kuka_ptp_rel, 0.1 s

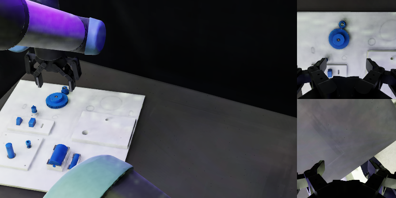R joints -204 -117 116 -89 -90 18, 328 -248 311, -1 1 -100, -67 -75 0, 85. L joints -176 -73 110 -127 -90 -5, 527 424 101, 0 0 -100, 15 -99 0, 80. Camera -317 -148 911, 71 26 -66, 34 -94 0

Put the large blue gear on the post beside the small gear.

L: PTP_REL {A1 -0.94, A2 -1.67, A3 1.30, A4 0.42, A5 0.00, A6 -0.95}
L: GRIP(84.9)
